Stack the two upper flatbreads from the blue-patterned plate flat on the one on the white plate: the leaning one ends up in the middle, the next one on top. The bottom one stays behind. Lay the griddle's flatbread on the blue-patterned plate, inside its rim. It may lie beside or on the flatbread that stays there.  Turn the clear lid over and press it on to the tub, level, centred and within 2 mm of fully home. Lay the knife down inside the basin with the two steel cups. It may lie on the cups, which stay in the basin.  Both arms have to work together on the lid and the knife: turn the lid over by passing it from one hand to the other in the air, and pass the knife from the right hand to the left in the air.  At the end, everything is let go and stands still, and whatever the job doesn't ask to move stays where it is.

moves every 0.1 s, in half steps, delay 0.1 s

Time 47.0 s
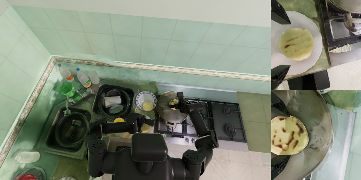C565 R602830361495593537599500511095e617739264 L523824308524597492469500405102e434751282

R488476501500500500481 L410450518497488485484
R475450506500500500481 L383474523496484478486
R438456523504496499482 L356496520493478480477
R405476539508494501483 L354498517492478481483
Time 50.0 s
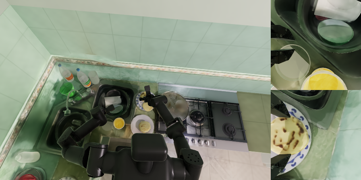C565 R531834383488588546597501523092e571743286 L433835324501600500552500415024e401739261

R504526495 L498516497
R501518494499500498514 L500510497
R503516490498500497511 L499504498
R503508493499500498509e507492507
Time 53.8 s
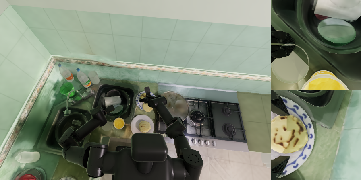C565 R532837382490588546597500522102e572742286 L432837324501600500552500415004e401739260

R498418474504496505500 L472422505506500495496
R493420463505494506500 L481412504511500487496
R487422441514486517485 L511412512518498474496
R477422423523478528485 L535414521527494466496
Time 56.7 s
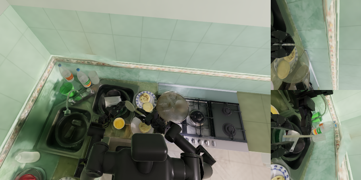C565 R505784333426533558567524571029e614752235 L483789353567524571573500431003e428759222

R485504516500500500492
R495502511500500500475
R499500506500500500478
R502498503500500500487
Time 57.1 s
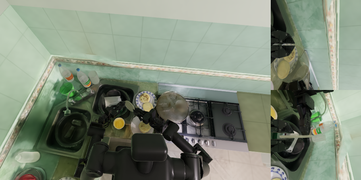C565 R502785336426533558567524570010e610754238 L483789353566524571573500431003e428759222

R500498500500500500493
R500498500500500500493
R500498500500500500493
L499500498500500500514
L499498498500500500507
L498498497500500500514
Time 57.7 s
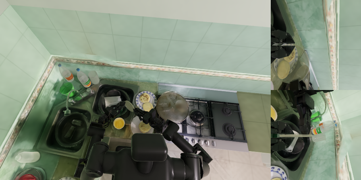C565 R502785336426533559567525570007e610754238 L483789353566524571573500431008e428759222

L495500496497500500509
L476492478497502502507
L461482456499504506500
R495512489521496488493 L460484448494518526500
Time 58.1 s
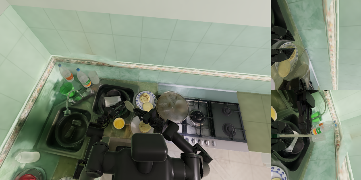C565 R502784336426533559567524570007e611754237 L480787350567525570572500431019e425757221

R487524475538492475493 L468486449489534543500
R478540452547488466493 L471472457490540551500
R477548445557488459493 L471472457490542554500
R474552440560486457493 L476474456490542554500
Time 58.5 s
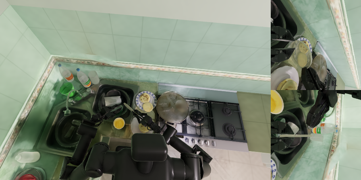C565 R500788332429528565564486576007e611754236 L474784339570550551553511416019e409746224

R474554440557486456493e488508484 L475480462491542553500
R475550444558486458493e484512485 L479488464490542551500
R472548444558486458493 L477498465490542551500
R471550442560486457493 L477522458489544553521
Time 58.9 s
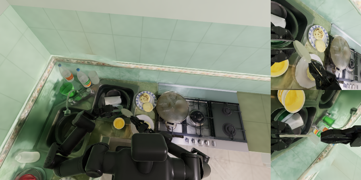C565 R495797321431520570543434561007e609755234 L469782330558578525520517403019e393730239

R473548445560488457493 L473546453490542554521
R473548445560488457493 L476562456492540550534
R481530467532492477493 L486540478495526531524
R481530467532492477493 L492546481494524529515
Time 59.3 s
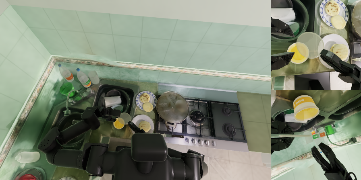C565 R491805311430510570515405529007e605758234 L464793320531595505487510401048e388718256

R478528466542492472493 L486554478493526535516
R472540454533492474493 L503554470491526529512
R467538457518496487493e459518478 L504526492498514514508
R462542454e453520472 L506506498
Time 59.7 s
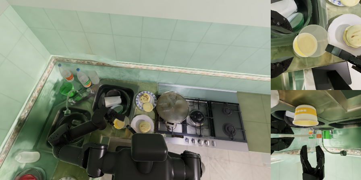C565 R487811305428505569497400504007e600760233 L462803315510599497469500405067e393725263

R473528470
R491510487
hold
hold
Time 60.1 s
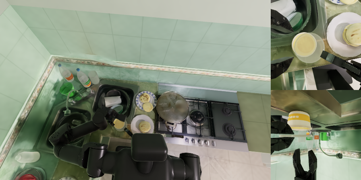C565 R483815300428505569496400503007e594762231 L462803315510599497468500405068e393726263

hold
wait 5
R487508517
R475514530
R475514533
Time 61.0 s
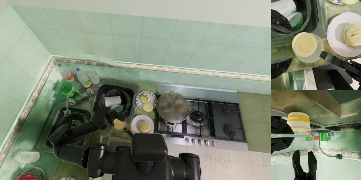C565 R481817301428505569496400504007e593763231 L462803315510599497469500405068e393726263

R482516526
R491518514
R495516506
R500510503500498500514
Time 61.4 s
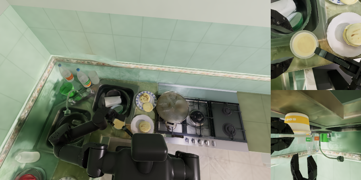C565 R478820305428505569496400503007e587764234 L462803315510599497469500405068e393726263

R501502502500498500509
R501500502500500500507
hold
hold
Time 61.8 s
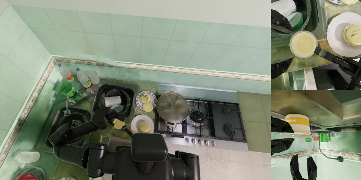C565 R478821305427505568497400503015e587764234 L462803315510599497469500405068e393726263

hold
R522500482 L512528496502500506495
R540498464 L523556494503500510500
R558496458492500499500 L537574483500500510492
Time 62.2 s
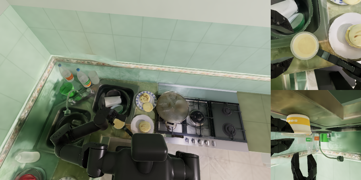C565 R480820304428505569497400503015e590763233 L462806316506600499469501405066e395729264

R564492462483502500500 L533574488501500512494
R588482468467504499511 L523562488500502507500
R607476470454506498511 L513550491
R622466474452508498517 L502534496
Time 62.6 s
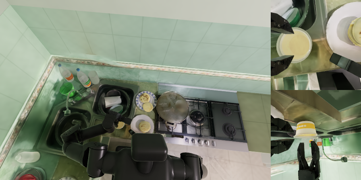C565 R496819297429519568495403522020e606756227 L467819314500600501469501405060e403738266

R621464472452508498512 L501526494
R621464472452508498515e603392475 L501522494
R622466474450508499511e592382483 L501522494
R626470476450508499515 L500516493
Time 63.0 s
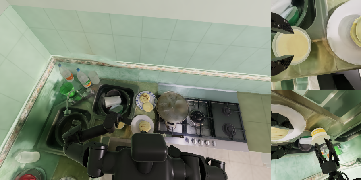C565 R522814291434545561497418557038e629736223 L467824315500600501469501405060e404740265

R625472479452506495511 L501506494
R625480486458504496511 L501506494
R625484491463504497506 L501506494
R634498502469504495500 L500506493
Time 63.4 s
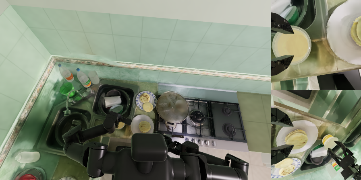C565 R547810285437564544501444583052e642711226 L467824315500600501469501405060e404740265

R636506503474504494500 L500506493
R638514507474504494500 L500506493
R636516508472504495500 L500506493
R636518511474504494500 L500506493
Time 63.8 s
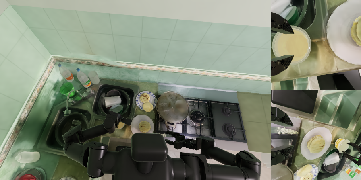C565 R573811284439574529502465594053e645696229 L467824315500600501469501405060e404740265

R636518511474504494500 L500506493
R636516511473506497500 L500506493
R634516512473506497500 L500506493
R626520510475506496500 L500506493
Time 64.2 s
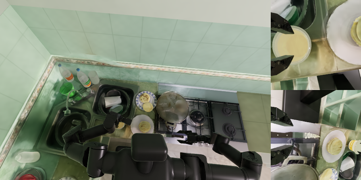C565 R600815284441580513504486599053e645697229 L467824315500600501469501405060e404740265

R615520513476506498500 L500506493
R557542513487504499500 L500506493
R504560519 L500506493
R482540506e486550491 L500506493
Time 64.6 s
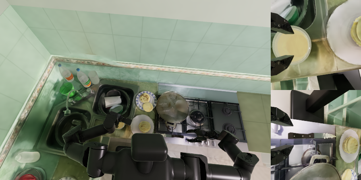C565 R617822285443582504507500600053e643708230 L467824315500600501469501405060e404740265

R495510504e495520489 L500506493
L500506493
R499502496 L500506493
L500506493
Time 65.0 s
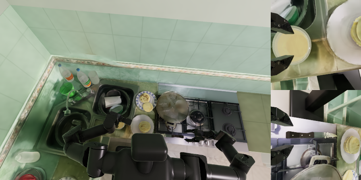C565 R616825286442582505507499600053e642713229 L467824315500600501469501405060e404740265

L500506493
L500506493
L500506493
R490516500499502498493 L501474494
R480532497499502498493 L501444494
R473534497500500503488 L516426506500498493500
R479530498500500503492 L530424511499494486500
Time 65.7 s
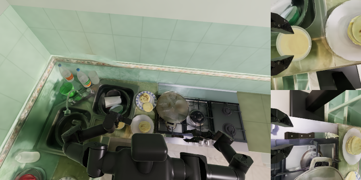C565 R614829285443582504508500600047e641715229 L468817313501600499469499405060e403739265

R485522503500502500490 L561422516496488471500
R486518505502502499493 L586422517494484457500
R490510497503504500492 L598420520494482450500
R493502487501508502495 L599420517492482451500
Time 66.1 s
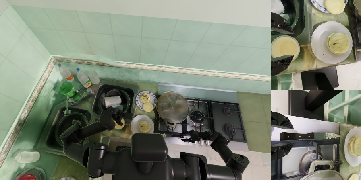C565 R611833286443582505509500600037e640719229 L482801316525597496478502403060e404739266

R498500477497508500494 L597420519492482451500
R501502474497508500500 L602422518492482451500
R500508483 L581438513492486461500
R500516490 L566450509494490467500
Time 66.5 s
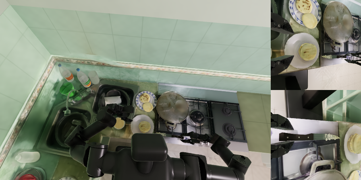C565 R610834283443582509515500599031e641716228 L501785319556583496491501400060e410747264

R499510498500500500469 L534474505497494482500
R498502501500500500469 L510494500
R500502500500500500475
R500502500500500500475
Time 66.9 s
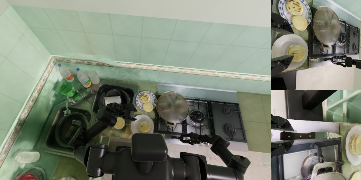C565 R610835282443582508515501599025e641717227 L507780321564577497494500400060e415751262

R500468500500500500475
R500436500
R495414504
R484412504
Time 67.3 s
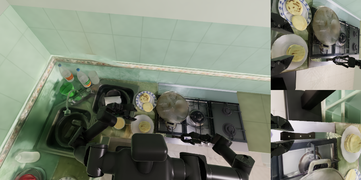C565 R610827283443582509516500599025e643709228 L508780320564576496494500400060e415751262

R444426521
R410442536500494500490
R383448550502492503490
R383450557503494500490
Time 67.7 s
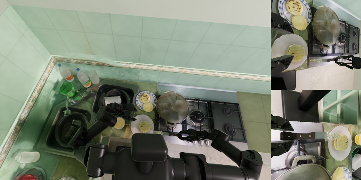C565 R598814287444582507514502599025e645696230 L508780320564576496494500400060e415751262

R377454559
R374452561504494505490
R375452563504494505490
R376450565505496504490
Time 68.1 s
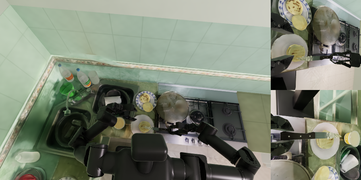C565 R575807297444583504511502599025e643705231 L508780320564576496494500400060e415751262

R374448564505494504490e454632521
R374450564505494504490e439636542
R369448565505498506490
R374450561504496505490
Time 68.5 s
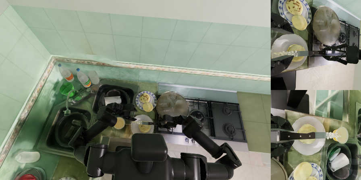C565 R552799309444583503509502600025e634729238 L508780320564576496494500400060e415751262

R382452555504494505490
R391456551504494502490
R437474533
R477486512
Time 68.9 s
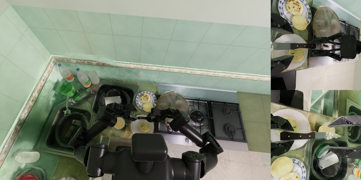C565 R530792318443582503506501600025e622740254 L508780320564576496494500400060e415751262

R502498503
hold
hold
L514520499500500500494
L529540499500500500494
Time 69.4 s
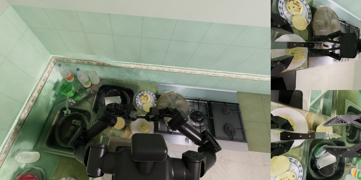C565 R529791319443582503506500600025e620741256 L508781321564576497494500400059e415751262

L535548494498502501489
L535544494498502501492
L529532496500502500486
L523524498500502500490
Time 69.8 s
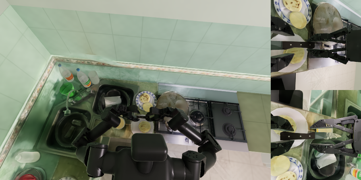C565 R529791319443582503506500600025e621741256 L514790320564577496494500400048e419754262

L513512501500500500460
L506502501502500499460
L501498502502500499468
L500498500500500500475
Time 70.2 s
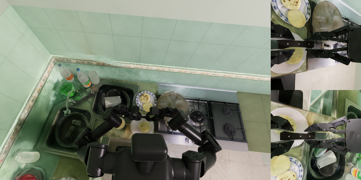C565 R529791320443582503506500600025e621741256 L516792320564577495494500400025e421755262

L500498500500500500475
L501498502500500500475
R500500500500500500505
hold
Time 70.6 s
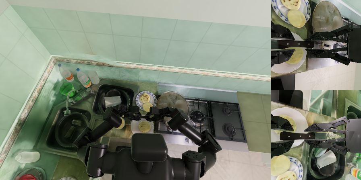C565 R529791320443582503506500600025e621741256 L516792320564577495494499400025e421755262

R499498498500500500514
R502498499500500500514
R509488499500500500522 L474504499502494499490
R514480499500500500515 L448506496502488499490
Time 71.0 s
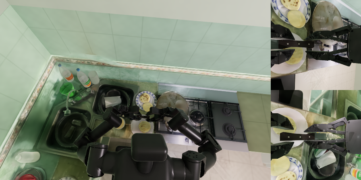C565 R529790319443582503506500600037e621740256 L516792320564576496494500400025e420754260

R531456502500500500509 L401514490498478501490
R546436502 L373518485497470500490
R552432507 L358524484497466500490
R548436505 L356528478497466500490
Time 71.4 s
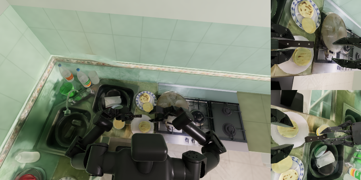C565 R536781318442582501505502600048e625736255 L497793320566575508511501401025e411751245

R529462506 L356528478497466502490
R512488506 L356526475496464501490
R501500502 L359524476497466500490e522480388
L356528475497464500490e533484402
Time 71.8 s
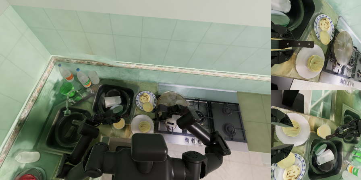C565 R540774319443582503505500600048e628733254 L468796318562574524534501406025e408745221

L359530476497462500490
L360530473497460500490
L362532469496454501490
L363534468494450502490
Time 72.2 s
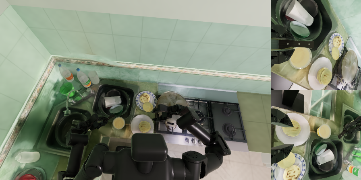C565 R540774319443582503505501600048e628733254 L440801314554574539558501419025e415742205

L367534466494450502490
L367534463496450501490
L369534462496452501490
L367534463497452502490
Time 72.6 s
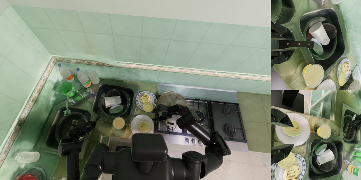C565 R540774319443582503505501600048e628733254 L413808308537576553583499444025e423742197

L367534466497450502490
L369534466497450502490
L376538481497454502490e494512516
L383542495498456501490e484516529
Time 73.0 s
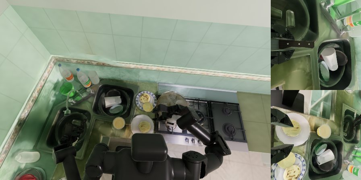C565 R540774319443582503505501600048e628733254 L386815301515578560597500476025e427745198

L395546512496466501490
L407550525496472501490
L416552544498476501490
L424556548497478500490
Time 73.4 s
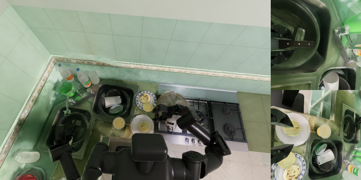C565 R540774319443582503505500600048e628733254 L365826303499581559600500501025e423749207

L431550548497480500490
L437542546497482500490
L465522530498490501490
L488502518
